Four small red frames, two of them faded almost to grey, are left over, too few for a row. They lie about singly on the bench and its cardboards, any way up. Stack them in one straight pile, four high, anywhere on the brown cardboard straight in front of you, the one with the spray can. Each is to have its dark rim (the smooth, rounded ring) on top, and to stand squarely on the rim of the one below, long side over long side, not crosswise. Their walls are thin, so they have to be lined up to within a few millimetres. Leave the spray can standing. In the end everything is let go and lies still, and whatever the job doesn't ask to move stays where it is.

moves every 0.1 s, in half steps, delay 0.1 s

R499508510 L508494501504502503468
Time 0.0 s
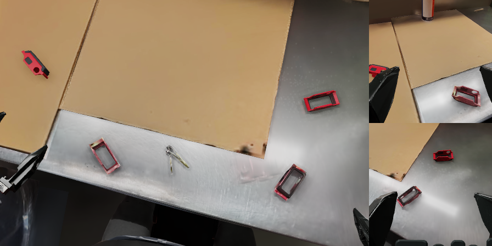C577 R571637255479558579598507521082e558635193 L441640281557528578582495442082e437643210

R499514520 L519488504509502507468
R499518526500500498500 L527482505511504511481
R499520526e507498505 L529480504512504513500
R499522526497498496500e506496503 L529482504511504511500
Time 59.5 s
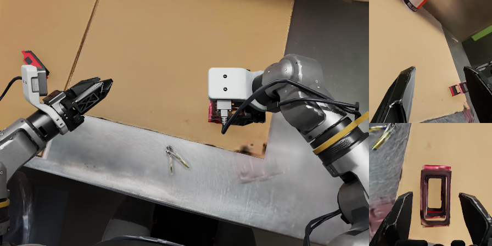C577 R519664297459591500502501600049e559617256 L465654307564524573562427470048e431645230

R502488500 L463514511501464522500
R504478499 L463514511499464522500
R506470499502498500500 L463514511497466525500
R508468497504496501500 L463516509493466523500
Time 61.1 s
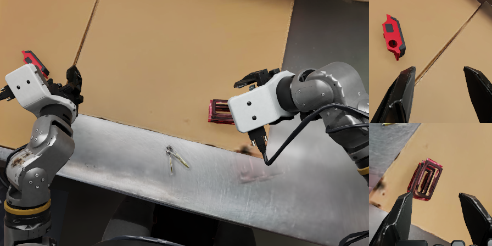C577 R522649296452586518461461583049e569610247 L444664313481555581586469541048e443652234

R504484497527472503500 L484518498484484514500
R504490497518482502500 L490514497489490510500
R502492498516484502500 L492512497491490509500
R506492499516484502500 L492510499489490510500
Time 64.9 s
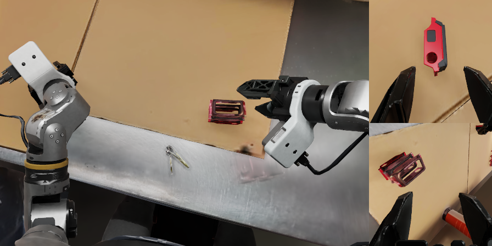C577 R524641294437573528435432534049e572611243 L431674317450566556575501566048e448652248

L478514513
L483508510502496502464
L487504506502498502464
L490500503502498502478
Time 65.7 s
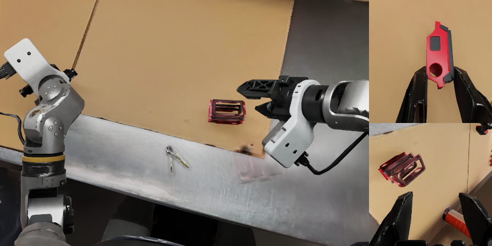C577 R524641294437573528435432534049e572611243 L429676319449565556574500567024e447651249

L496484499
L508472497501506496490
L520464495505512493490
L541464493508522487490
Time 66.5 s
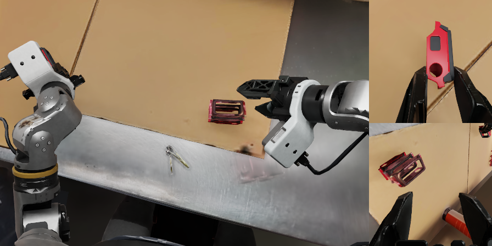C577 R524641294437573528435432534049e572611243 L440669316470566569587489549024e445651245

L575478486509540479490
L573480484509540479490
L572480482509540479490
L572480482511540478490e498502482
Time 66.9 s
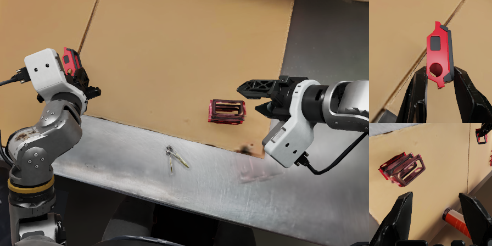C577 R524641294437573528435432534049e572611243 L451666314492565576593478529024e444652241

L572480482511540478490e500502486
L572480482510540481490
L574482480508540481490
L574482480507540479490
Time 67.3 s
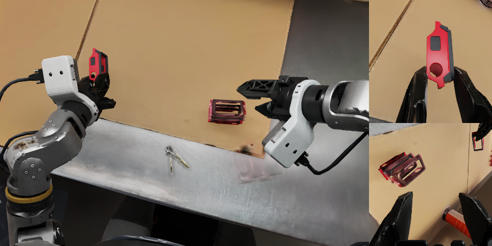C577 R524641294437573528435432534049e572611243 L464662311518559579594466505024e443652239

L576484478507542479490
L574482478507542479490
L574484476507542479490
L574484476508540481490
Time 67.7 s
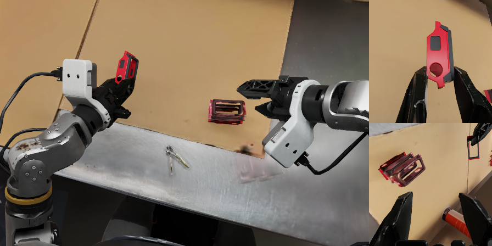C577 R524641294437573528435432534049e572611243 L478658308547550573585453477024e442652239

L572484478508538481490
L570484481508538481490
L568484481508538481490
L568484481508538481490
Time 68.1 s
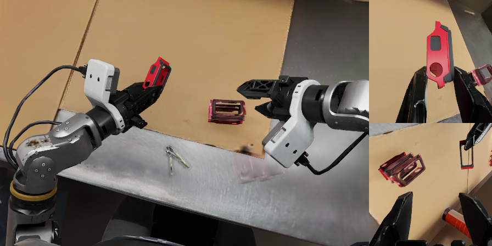C577 R524641294437573528435432534049e572611243 L491655304568540561572447455024e442651241

L570484481507538479490
L570484481507540479490
L568484479508538481490
L564486479508536483490
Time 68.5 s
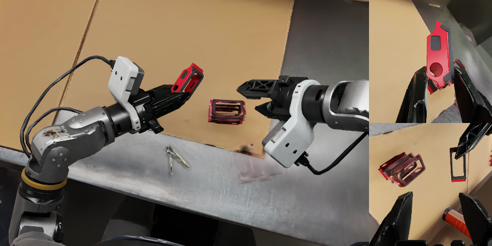C577 R524641294437573528435432534049e572611243 L503652301585529544552442437024e443651245

L556486482506532483490
L545488488504526485490
L535490489502520488490
L529492492503516490490
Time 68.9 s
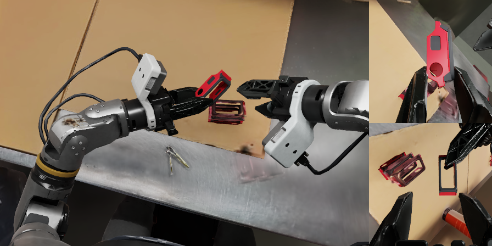C577 R524641294437573528435432534049e572611243 L511651298593521531538442428024e445650249

L525490493503514490490
L522490495503510492490
L518492496501508492490
L516492498501508492490
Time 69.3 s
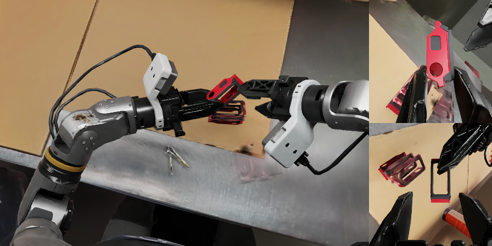C577 R524641294437573528435432534049e572611243 L516650296596517523529442424024e447650252

L512492498501508492490
L512490498501506494490
L514490498501506494490
L510490501501504494490
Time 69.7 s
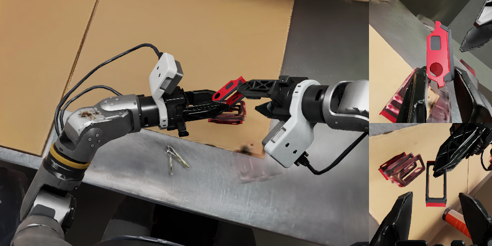C577 R524641294437573528435432534049e572611243 L518649296597515519524442422024e447649253

L506492501499502494490
L502492502
L500492502
L500492502
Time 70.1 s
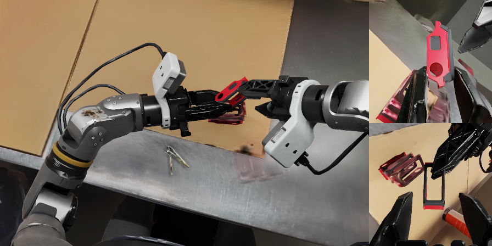C577 R524641294437573528435432534049e572611243 L519649296597514518523441422024e448649253

L500492502
L500492502
L500492502
L500494502
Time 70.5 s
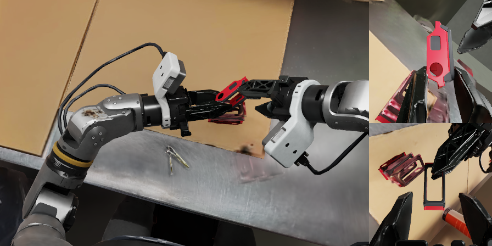C577 R524641294437573528435432534049e572611243 L519649296597513518522441422024e448649253

hold
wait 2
R498504500
R496506503
R489514508502502500500
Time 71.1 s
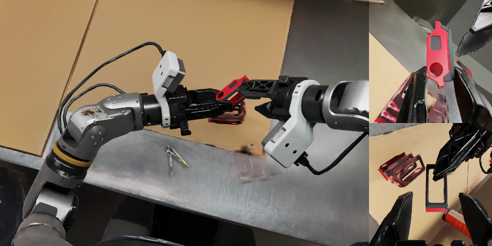C577 R524642294437573528436431534049e571611243 L519648296598513518522441422024e448649253

R485522512
R484526516504502497500
R482524517
R484526516504502497500
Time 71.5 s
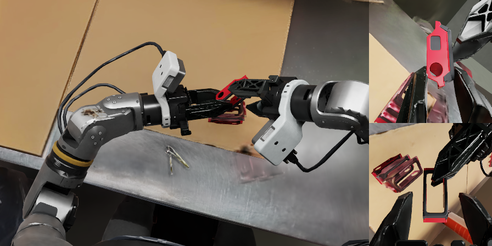C577 R521645296436572528436430532049e570613245 L519648296598513518522441422024e448649253

R491520511
R497514506502502498466
R497510504502500498466
R498508502500500498479
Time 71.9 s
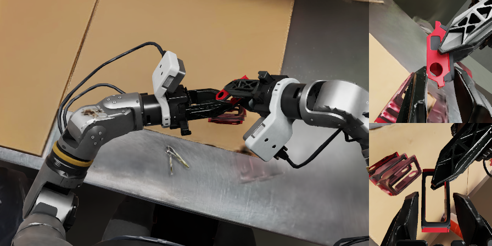C577 R519647298437572530436430532032e569615246 L519648296598513518522441423024e448649253

R498506502500500500488
R498504500500500500488 L500498498502502500520
R498504500500500500488 L500498498502502500520
R498504498 L500500498500500500514
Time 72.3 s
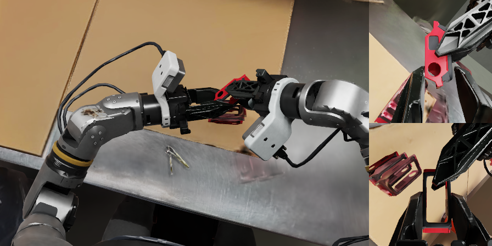C577 R519648298437571530437430532027e569615246 L519648296598512518521441422035e448649253

hold
hold
L500504500
L500504500
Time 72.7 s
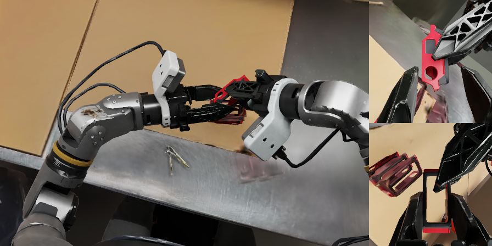C577 R519648298437572530436430533027e569615246 L519648296598512518522441422042e448649253

L492502499
L485502496
L481500496
L483494496
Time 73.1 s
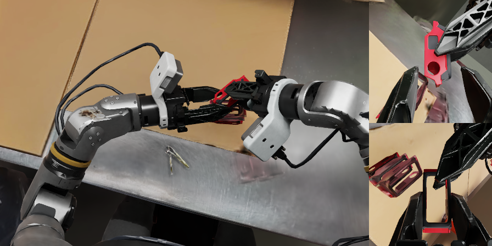C577 R519648298437572530436430532027e569615246 L517649296597513518522441423042e447649253

R500500500496502501490 L486494498
R500502500494504501490 L486494498
R500502500484512502490 L486496498
R498502500476518503490 L486496498
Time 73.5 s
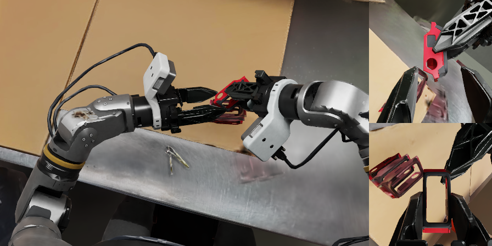C577 R519649298438573529437432537027e569615246 L515648295598513518522441423042e445649252

R498502498471524506490 L486496498
R496502499467526506490 L486496498
R498504498465528507490 L486496498
R498504500465528507490 L488496500
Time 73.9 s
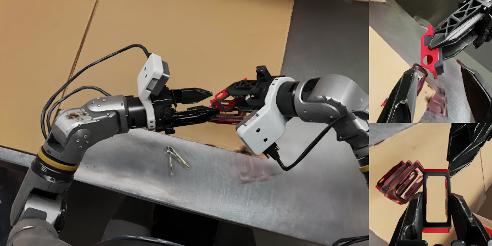C577 R519650298440576525445438556027e568615247 L513648295598513518522441423042e444649251

R498504498465528507490 L490496499
R496502499465528507490 L490498499
R496502499465528507490 L492498499
R496504499465526507490 L492498499
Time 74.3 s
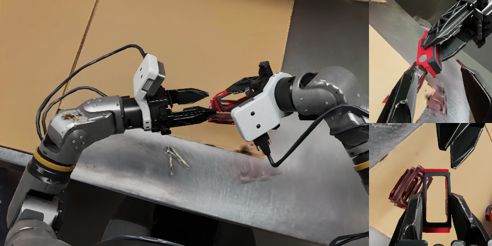C577 R519651298442579518460453578027e567616248 L511648294598512518522441423042e443648250

R498504498465526507490e491510509 L492496499
R500504498465528507490e491510509 L490498499
R500502502467530506490 L492498501
R502502502467530506490 L492498501
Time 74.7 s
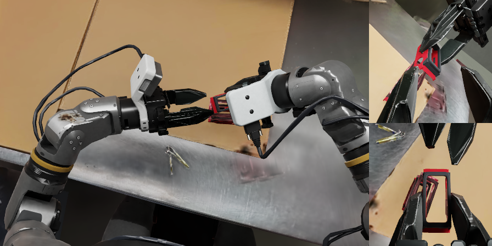C577 R518653297442580511473468591027e566617250 L510647294598512518522441423042e442648250

R500502500465528507490 L494498501
R500502500465528507490 L494498501
R500502502470524504490 L496498501
R500504502476520503490
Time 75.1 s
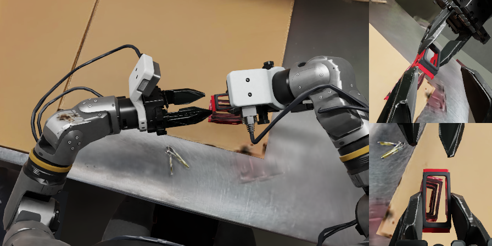C577 R518654297440580504492488599027e564617251 L510647294598512518522441422042e442648250

R500504500482514502490
R500504500486512502490
R500504502490508501490
R500506502490508501490
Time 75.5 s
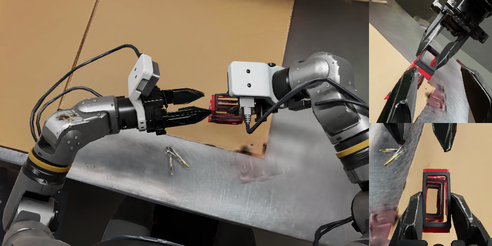C577 R518655297440580502500498600027e563617252 L510647294598512518522441423042e442648250

R500504502492506501490
R500500502496504501490
hold
R498496502
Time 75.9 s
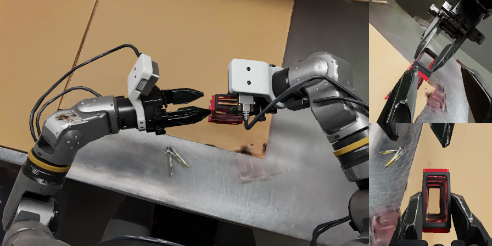C577 R519656297440580501502501600027e563617253 L509647294598512518522441423042e442648250

R498496502
R498496502
hold
hold
hold
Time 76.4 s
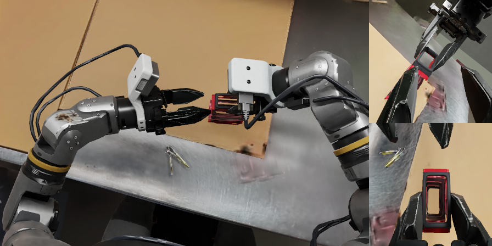C577 R518656297440580501503501600027e562617253 L509647294598512518522441423042e442648250

hold
R500504500
R500506500
R500508500500500498490
R500512498
R500512500
R502512500499502496490
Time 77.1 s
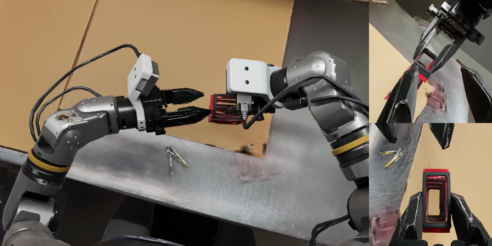C577 R518656297439580500502501600027e562617253 L509647294598512518522441423042e442648250

R502508500
R504506499
R502504498
R502504500
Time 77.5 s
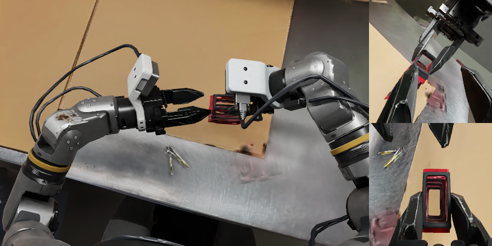C577 R518657297440580500503502600027e562618253 L509647294598512518522441423042e442648250

R502504498
hold
hold
hold
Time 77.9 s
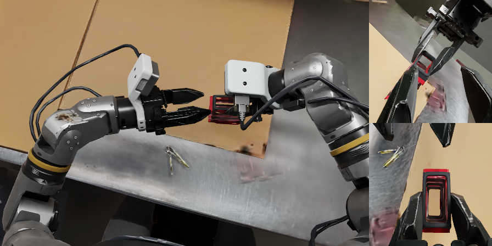C577 R518657297440580500503501600028e562618253 L509647294598512518522441423042e441648250

hold
R502500500498500500523 L492500499
R502500500500500500523 L485498496
R506488501500500500516 L479498497
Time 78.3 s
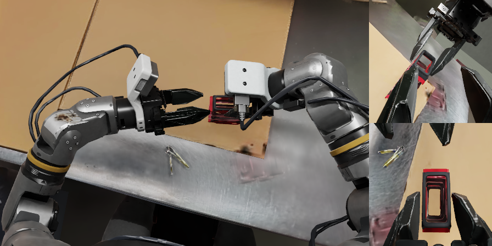C577 R518658297441580500503502600040e562618253 L509647294598512518522441423042e441648250

R508476501 L481494496
R508468501 L481496496
R504464501 L483496496
R504464501 L484496498
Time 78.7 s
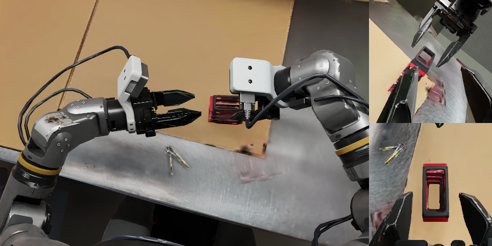C577 R520655297442581501503502600049e563616253 L505647293598512518522440423042e439647248

R502474500 L490496499
R502476500 L492496499
R502476500 L492498499
R504474501e506474499 L492498499
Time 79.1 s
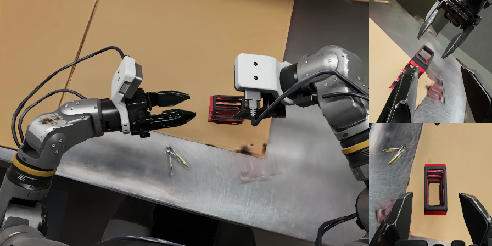C577 R521652297442581500503502600049e564614253 L503646293598512518522441423042e437646247

R504476501e506474499 L492500501
R504480499 L492500501
R502486500 L492500501
R504484501 L492500501
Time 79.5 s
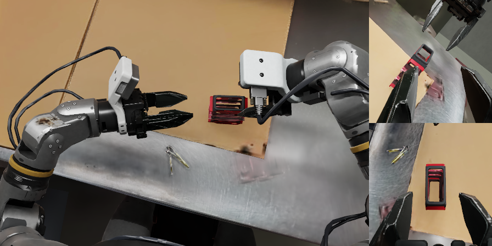C577 R523648297442581500503502600049e565611252 L502646293598512518521441422042e437646247

R504484501 L494500501
R504484501 L494498501
R503484504 L494498501
R503482504 L494498501
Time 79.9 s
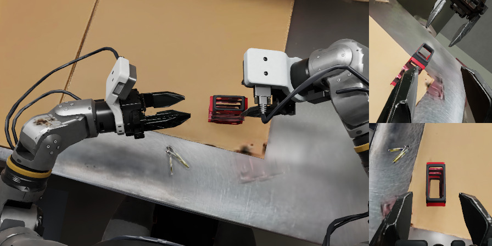C577 R523647296442581500503502600049e565610252 L501646293598512518522440423042e436646247

R503482504e502480500 L496500501
R503482504e504478499 L496498501
R502488502 L496500501
R502490500 L494498501
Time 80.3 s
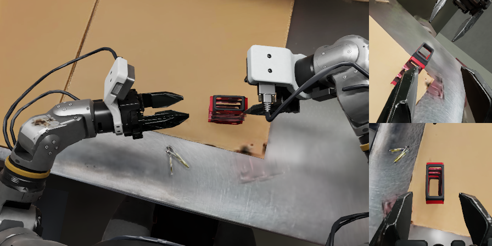C577 R524645296442581500502502600049e566608252 L501646292598512518522440423042e436646246

R503488504 L494500501
R503486504 L494500501
R503486504 L496500501
R502484502 L496500503
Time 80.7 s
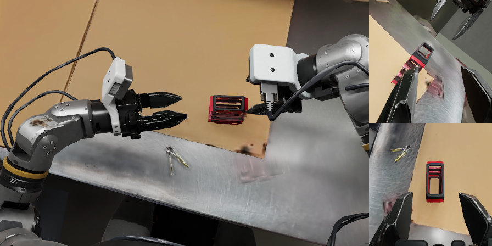C577 R525644296442581500503502600049e566607252 L500646292598512518521440423042e435645246

R502486502
R500490502
R499490504
R499492504e500488500
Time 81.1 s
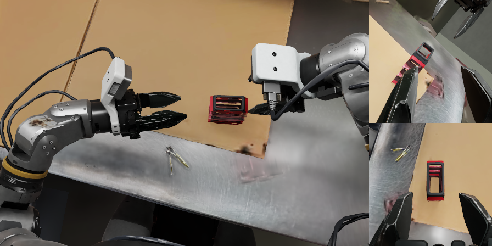C577 R525644296442581500503502600049e566606252 L500646292598512518521441422042e435645246

R498492502
R498494502
R498496502
R498496502
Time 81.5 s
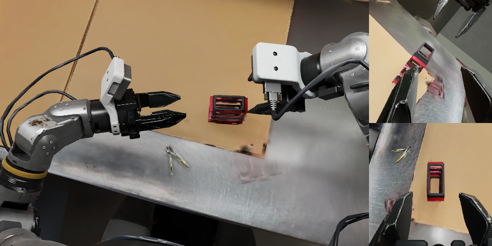C577 R526643296441581500503502600049e566605252 L500646292598512518522440423042e435645246

R498496502
hold
hold
hold
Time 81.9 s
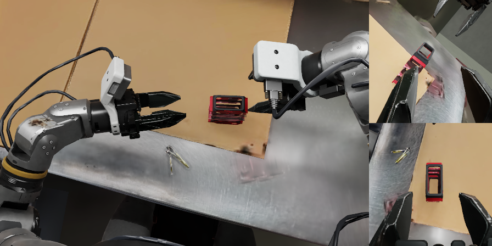C577 R525642297441581500503502600049e566605252 L500646292598512518522440423042e435645246

hold
hold
hold
hold
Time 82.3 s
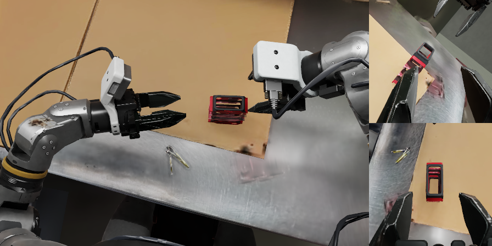C577 R525642297441581500502502600049e566605252 L500646292598512518522440423042e435645246

hold
hold
hold
hold
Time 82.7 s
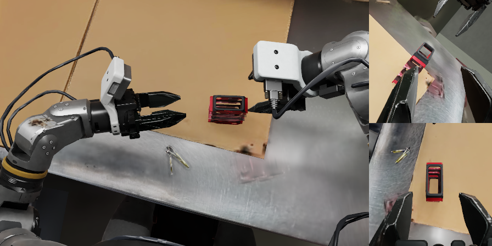C577 R525642297441581500502502600049e566605252 L500646292598512518522440423042e435645246

hold
hold
hold
hold
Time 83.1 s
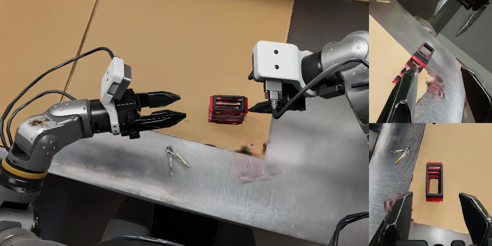C577 R525642297441581500502502600049e566605252 L500646292598512518522440423042e435645246

done
